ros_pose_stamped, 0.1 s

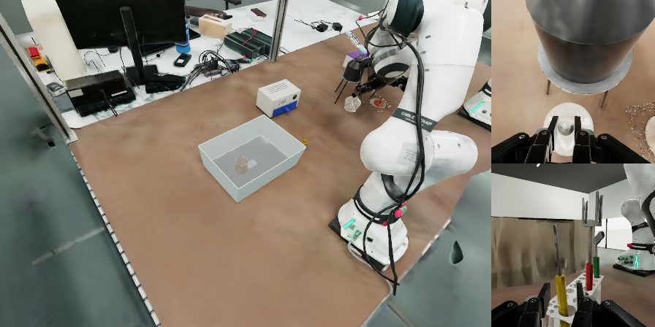R 256 -124 159, -84 54 4, 54 84 1, 36. L 413 6 88, 49 -12 -87, -23 -97 1, 23. Camera -57 1133 788, 48 -45 -76, -62 -78 7
right_pose: {position: {x: 0.2561, y: -0.1240, z: 0.1595}, orientation: {x: -0.191, y: -0.665, z: -0.206, w: 0.692}}
right_gripper: {position: 0.0355}
left_pose: {position: {x: 0.4129, y: 0.0063, z: 0.0883}, orientation: {x: 0.959, y: -0.111, z: 0.257, w: 0.035}}
left_gripper: {position: 0.0233}

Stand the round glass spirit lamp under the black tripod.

right_pose: {position: {x: 0.2559, y: -0.1242, z: 0.1593}, orientation: {x: -0.191, y: -0.665, z: -0.206, w: 0.692}}
right_gripper: {position: 0.0361}
left_pose: {position: {x: 0.4124, y: 0.0100, z: 0.0884}, orientation: {x: 0.960, y: -0.109, z: 0.257, w: 0.030}}
left_gripper: {position: 0.0003}
